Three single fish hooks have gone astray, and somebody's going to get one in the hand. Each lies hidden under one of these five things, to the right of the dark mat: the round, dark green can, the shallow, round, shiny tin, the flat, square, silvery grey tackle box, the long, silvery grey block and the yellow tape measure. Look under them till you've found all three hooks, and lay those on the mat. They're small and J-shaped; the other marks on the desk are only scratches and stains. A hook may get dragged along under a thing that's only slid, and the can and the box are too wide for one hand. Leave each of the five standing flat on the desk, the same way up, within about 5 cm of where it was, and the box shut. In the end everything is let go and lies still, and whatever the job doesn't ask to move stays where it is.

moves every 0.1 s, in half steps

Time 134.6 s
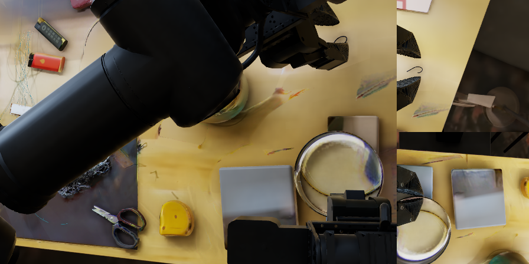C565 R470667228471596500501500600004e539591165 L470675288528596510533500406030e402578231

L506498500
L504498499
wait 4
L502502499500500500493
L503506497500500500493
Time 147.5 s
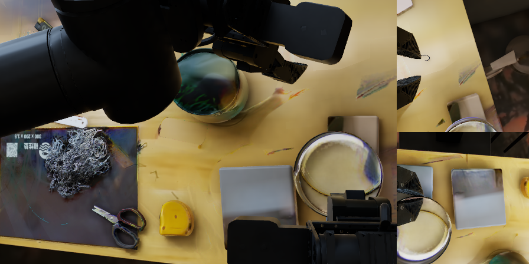C565 R470667228471596500501500600004e539591165 L461670283518598494465501406029e390562244

L527562525503530513506
L513536516502514507500e557526480
L501516502e516518487
L498504500
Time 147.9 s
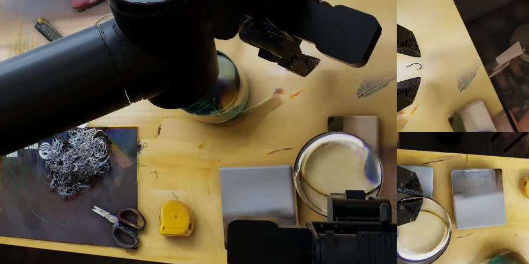C565 R470667228471596500501500600004e539591165 L464676285513599494455501411033e401565241

hold
hold
hold
hold
L500504500500498500490
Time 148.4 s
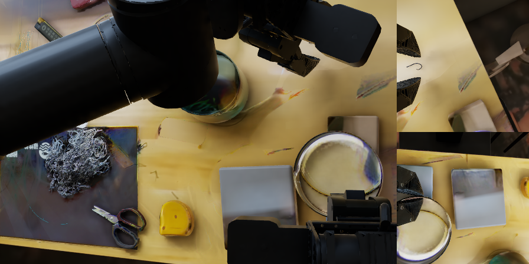C565 R470667228471596500501500600004e539591165 L464676285513599494456501410032e401566241

L500506500500498500490
L500508502500500502492
L501508502
L505506497
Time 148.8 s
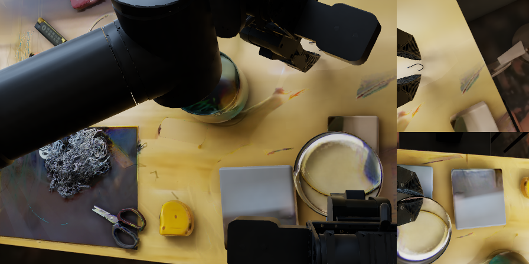C565 R470667228471596500501500600004e539591165 L463677286512599494456500410024e402568240

L505506495
L504504499
L503506497
L501508494
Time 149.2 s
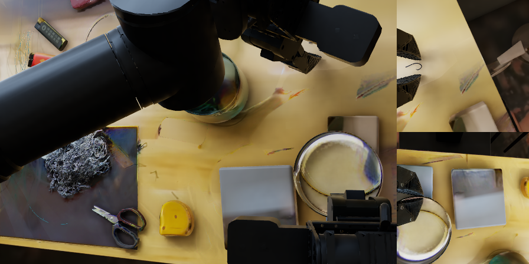C565 R470667228471596500501500600004e539591165 L464678286512599494456500410024e402570238

L500508494
L500500500
hold
L500498500
L498498500
L500498500
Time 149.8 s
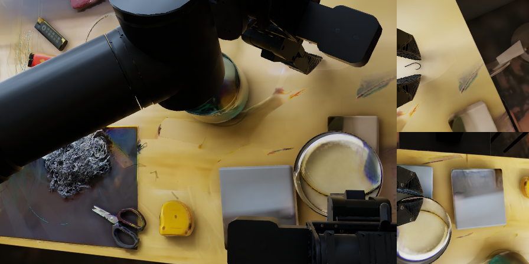C565 R470667228471596500501500600004e539591165 L464678285513599494456500410024e402570238

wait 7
L500502498
L500504498500500500493
L500502500500500500493
L500502498500500500478
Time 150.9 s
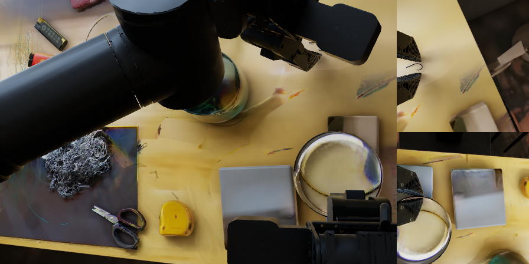C565 R470667228471596500501500600004e539591165 L463678286512599494456500410016e402570238

L502502499500500500481
L501502496500500500488
L501504496498500500492
L501504496498500500492
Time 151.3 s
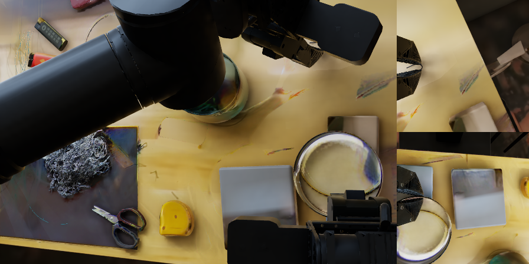C565 R470667228471596500501500600004e539591165 L464678286512599494456500410009e403570238

L499502498500500500492
L499502498
L499502498
hold
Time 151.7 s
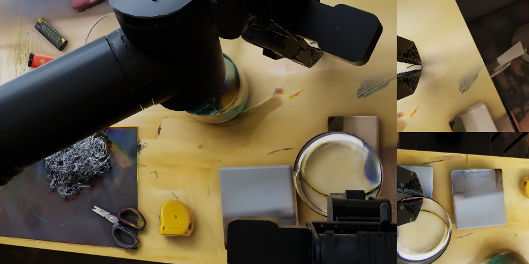C565 R470667228471596500501500600004e539591165 L464678286513599494456500410009e401570238

hold
L487476493500498500492
L475448485
L461410482500496498492
L452384479500496498492
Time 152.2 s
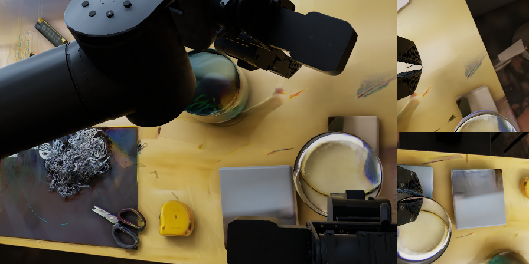C565 R470667228471596500501500600004e539591165 L457667281512599493459498409009e387568240

L426404467502496499492
L410430456505494497492e373492473
L391466443502494499492e372506451
L391488433499494496492
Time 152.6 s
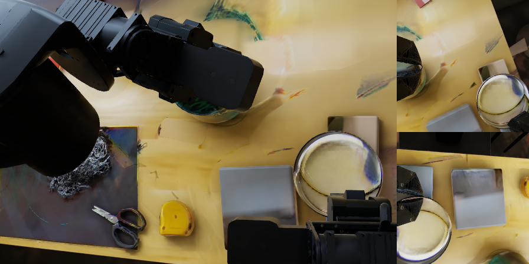C565 R470667228471596500501500600004e539591165 L437656271513599495462500407009e362564235

L385496431499494498492
L384494437500494500492
L385494440502494500492
L385496440502494500492
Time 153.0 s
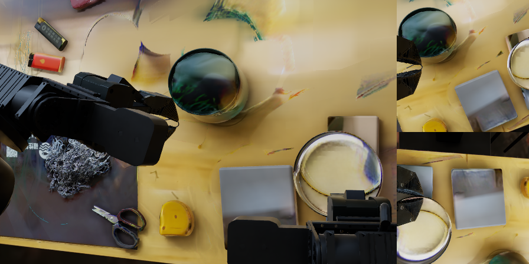C565 R470667228471596500501500600004e539591165 L414656257513599495467500406009e341560221

L383498435500494500492e408468400
L383498435500494500492e416458394
L381498432500492500492
L383496435502492500492
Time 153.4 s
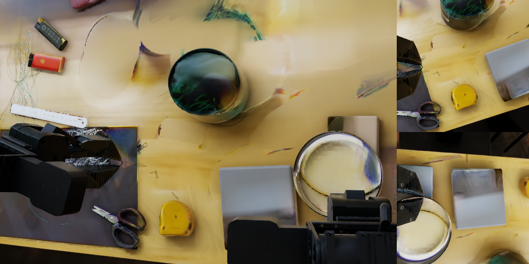C565 R470667228471596500501500600004e539591166 L390656244514599495471500404009e325550201

R497500534 L380496436502494500492
R497500567 L380496436500494500492
R492496620 L380504436500492502492
R491494648 L380512438499494504492
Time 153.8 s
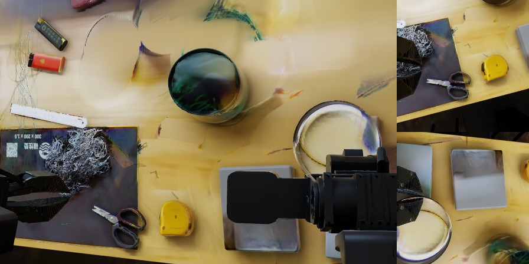C565 R470668241471596498501502600004e535593176 L367656231515599497475501403009e317535185

R491490665 L395538444500494502492
R491490665 L409560452500494502492
R490514628 L428574457
R491536591 L441578466500498502492
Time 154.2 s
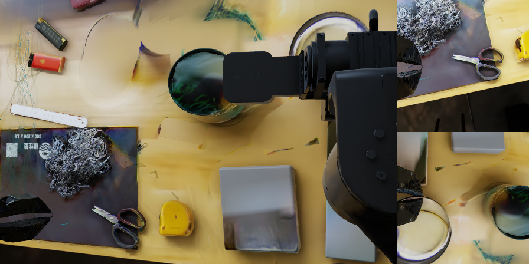C565 R468670268471596500501500600004e527594195 L351668222515599497479501402009e316532181

R494542540 L466560481
R496532515 L482542489
R497516503500500500524 L498520501500502500516
R498504501500500500524 L501506502500502500516
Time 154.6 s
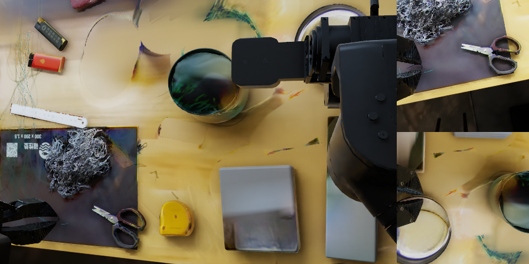C565 R468676271471596500501500600013e524594198 L347676220514599497480500402014e317536183

R498500501500500500519 L501498504500502500514
R498498501500500500508 L501498504500502500506
R498498501 L500498506
L500498506
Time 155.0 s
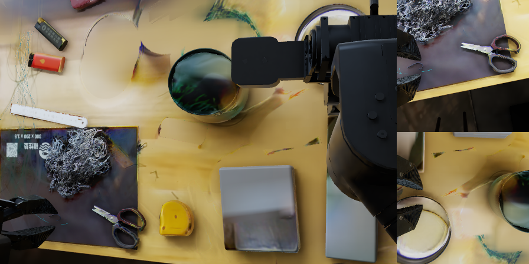C565 R468676271471596500502500600026e524594199 L347676219514599496479499402023e317536183

L500498506
L500500506
L501500504
hold
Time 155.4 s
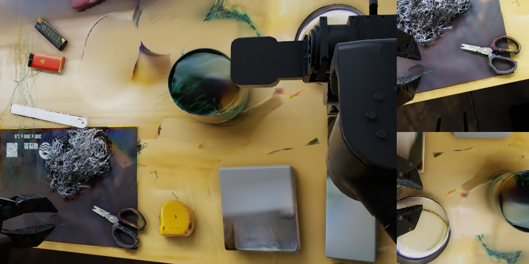C565 R468676271471596500502500600026e524594199 L347676220514599497479500402023e317536183

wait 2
R499474498502496500500 L519478505
R499446496502492500500 L537456508500498498500
R505460481505462495515 L574438519501498494500
R511486464511434488515 L595434522500498492500
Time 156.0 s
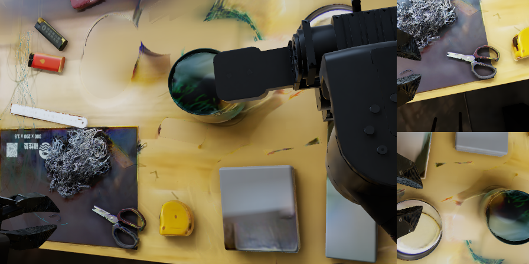C565 R467668268473596498482497598033e529592199 L357667222516599496480499402023e317534183

R518500455512422485525 L621454529499500487500
R518500455512420486518 L624478530499500487500
R517500459514420487525 L635492529499500487500
R519502457514422487518 L635496529499500487500
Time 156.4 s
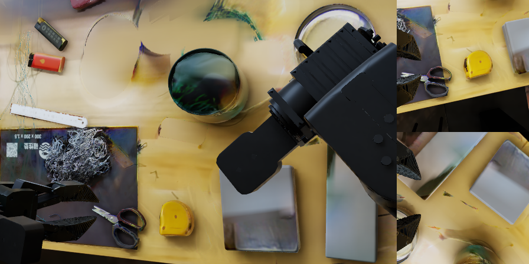C565 R469668258484599494430493572060e538587203 L382663227524597495481500402023e319542189

R516506453512422486524 L635498529499500487506
R514508452512424486516 L633498528499500489506
R512514443511428488520 L629500527499500489505e545588541
R514522436511430488513 L624502526499500489500e551588534
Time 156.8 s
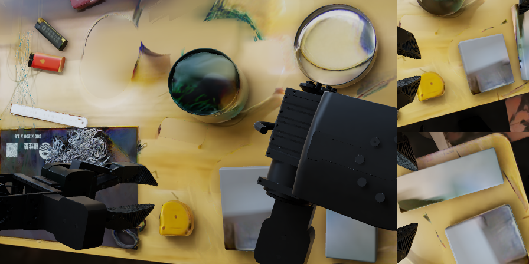C565 R471671248496600497403497524083e542583206 L408662234531595495481501402029e327557200

R514530429508446492510 L598508513498498491500
R512534431505464495505e511506474 L578508510
R508524454500482498500e504508476 L540506506
R503512474 L516502502
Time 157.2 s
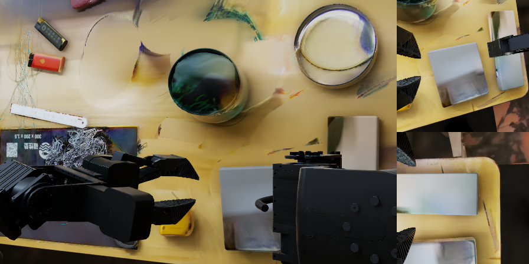C565 R473676237500600500400500502090e544583203 L421663236534594495481501402029e334566204

L497504497
L499502498
L499502498
L499502498
L499502498
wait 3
R504512499500502498500
R509524498
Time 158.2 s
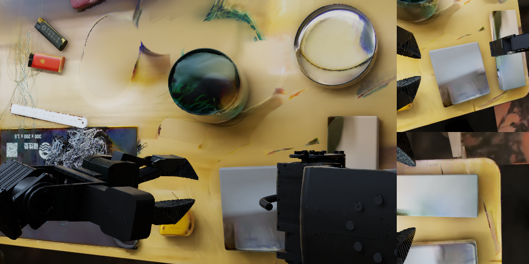C565 R474677237500600500400500503090e544583203 L421664236534594494481501402029e334566204

R505518497500502500460
R499506496500502500460
R498500500500500500463
R498500500500500500480
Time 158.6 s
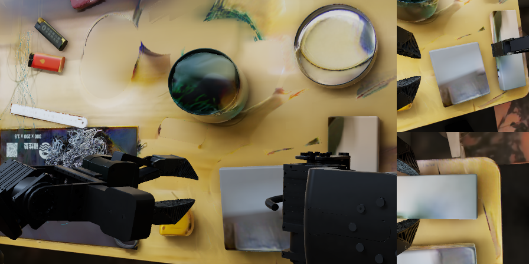C565 R474679237500600500400500504064e544583202 L421664236534594494481501402029e334566204

R498500500500500500485
R498498501500500500485
R498474501500500500485
R500452502
R497452551
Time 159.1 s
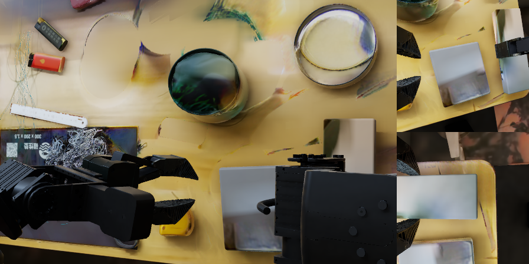C565 R474674237500600499400500503064e544582204 L421664236534594494481501402029e334566204

R498464595
R496476635
R493486647
R492492653
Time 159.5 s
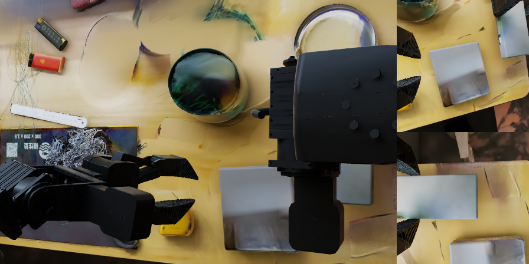C565 R474671260500600499400500503064e537579217 L421664236534594494481501402029e334566204

R489490654
R490490628
R491488601e431472559
R495492552e460486529
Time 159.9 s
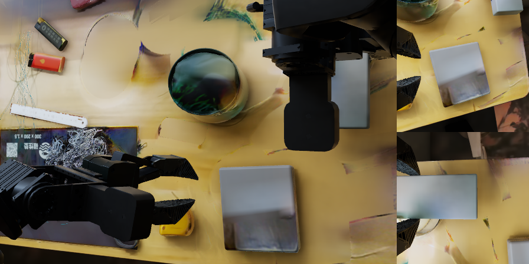C565 R473671282500600500400500503064e524574230 L421664236534594494481501402029e334566204

R493492521
R495498503
hold
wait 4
R502498476 L496506493498498500507
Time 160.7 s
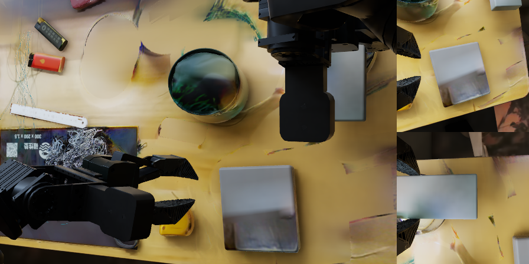C565 R472670283500600500400500503064e524574229 L421664235534594494482501402030e334566204

R503498449 L489510487500496502507
R507506407 L481518479499492504517
R510508379 L476522473500488506514
R511508362 L468528463500486508526
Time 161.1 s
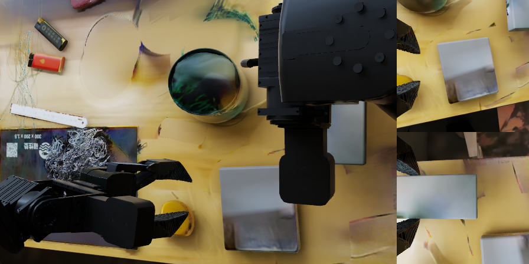C565 R472669266500600501400500504064e534579219 L416668232530595497488501401047e333567201

R511508362 L467530459498486508520
R510508364 L469528461499486506526
R510508364 L473526468500486506517
R508532403 L480520474499490504517
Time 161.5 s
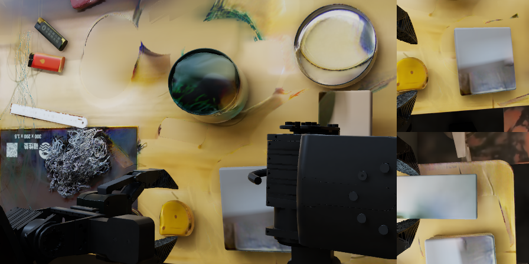C565 R473670242499600501400499503064e544583204 L410673225526597500498500400074e332568197

R507556440e498520458 L487514478500494502510
R506548477e489518477 L492506492500496502506
R500532484 L495502495
R499514496500500500523
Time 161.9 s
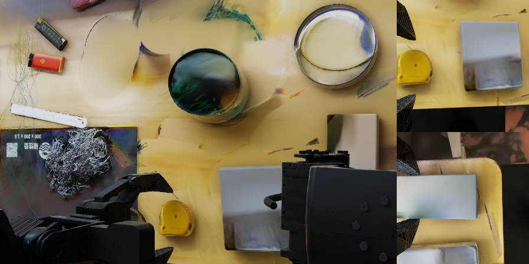C565 R474678238500600501400500503065e543585200 L409675223525597500500500400082e331568195

R499506496500500500523
R497502495498500500519
R500502494498500500509
R501502494
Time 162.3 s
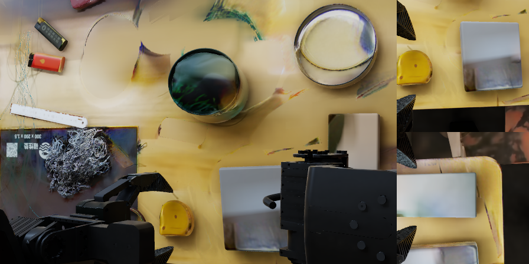C565 R474679238500600500400500504086e543585200 L409675223525597500500500400082e331568195

R503502497
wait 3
L501514502500498500500
L503530505502494500500
L501524502502496500460
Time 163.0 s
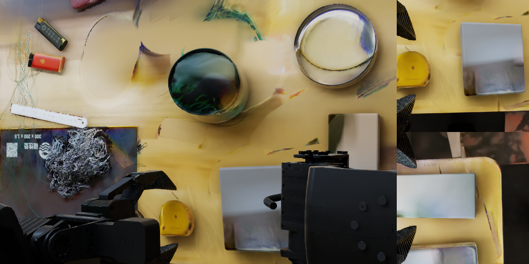C565 R474679237500600500400500503086e543585200 L409678224525597501502501400080e332570195

L501510496500498500460
L498502500500500500464
L498500500500500500481
L498500501500500500484
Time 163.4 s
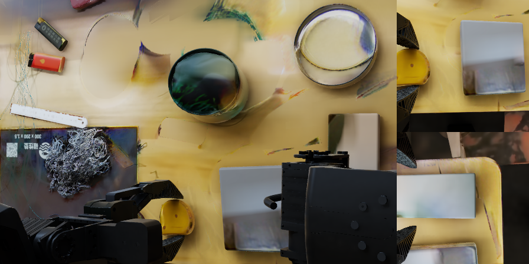C565 R474679237500600500400500503086e543585200 L409678224525597501502500400057e333570195

L498500501500500500484
L499484512500500500484
L499466520
L501472562
L501488593
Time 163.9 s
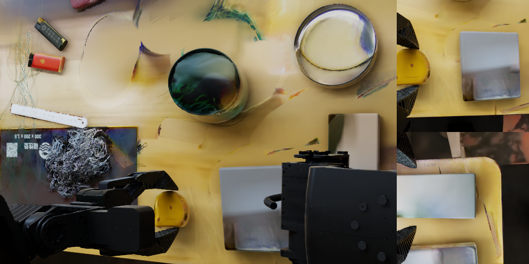C565 R474679237500600500400500503086e543585200 L409674230525597499502499400057e333569197

L502496596
L503496575
L503496538
L502496517e504506499
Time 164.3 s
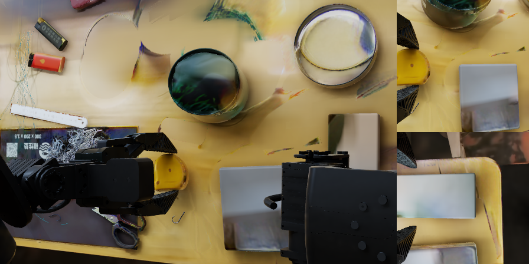C565 R474679237500600500400500503086e543585200 L409674241525597501503500400057e335570202

L503498503e501508494
hold
hold
hold
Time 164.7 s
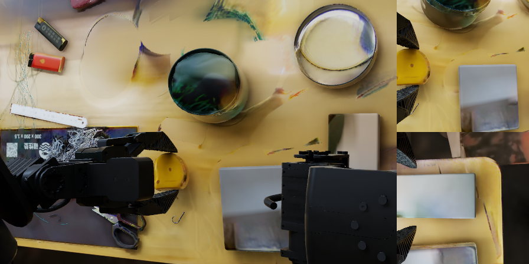C565 R474679237500600500400500503086e543585200 L409674241525597501502500400057e335570201

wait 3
L500510502
L500522502
L498524500
L499520496
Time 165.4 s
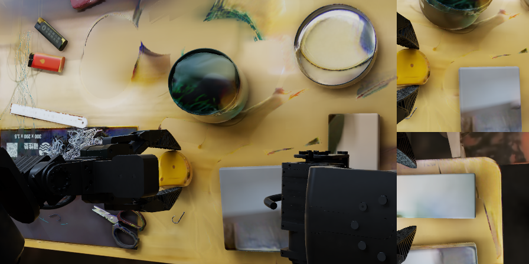C565 R474679237500600500400500503086e543585200 L409677242525597501503501400057e336571201

L499512496498500500520
L499506496498500500520
L499502496500500500517
L501502496500500500508
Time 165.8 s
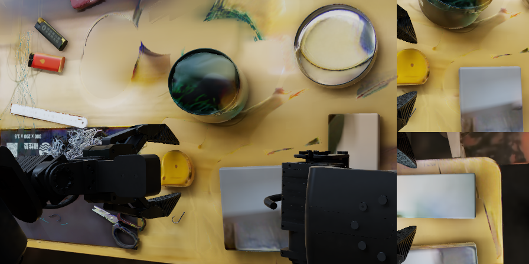C565 R474679237500600500400500503086e543585200 L410678242526597501503501400075e336572201

L500468492499494504500
L496432491499488506500
L499414471497464514478
L489418448493444519478
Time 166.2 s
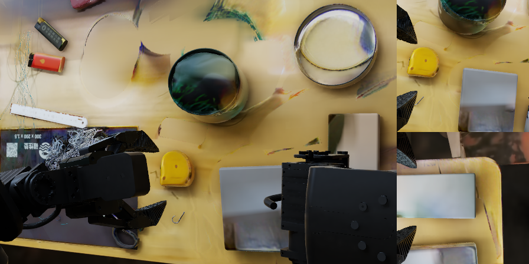C565 R474679237500600500400500503086e543585200 L407666237516599502522499402067e337572201

L509446449495462513482e527514532
L504506453496462517473e533514540
L486546449495444528479e545538516
L484570440493446527483e544542497
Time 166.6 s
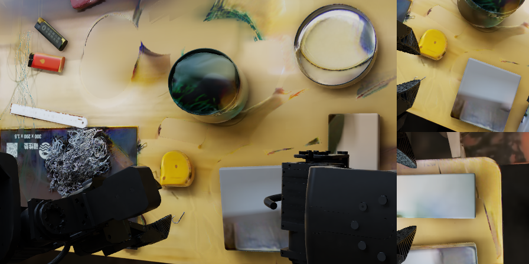C565 R474679237500600500400500503086e543585200 L408666229509600503540499408039e341577201

L486588441492452523493e538540489
L487570453492466516500e527528490
L488538466493484511500
L496508493
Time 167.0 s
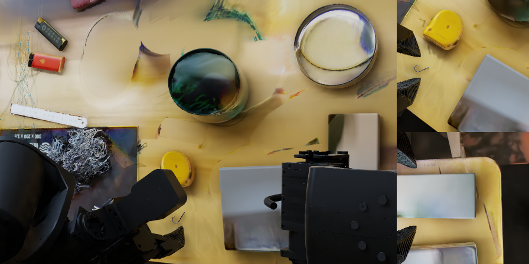C565 R474679237500600500400500503086e543585200 L406676222500600500556500417035e346582200

hold
hold
hold
L498504500500500500489
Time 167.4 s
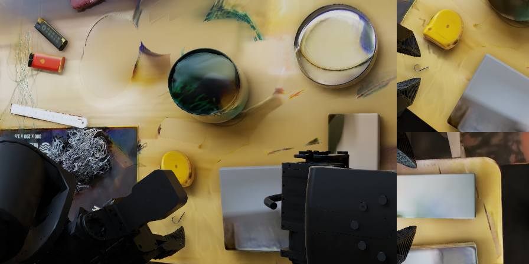C565 R474679237500600500400500503086e543585200 L406676222501600500556500417034e346582200

L499508498500500500489
L497508495500500500491
L496510493e490482522
L495508495e489478528
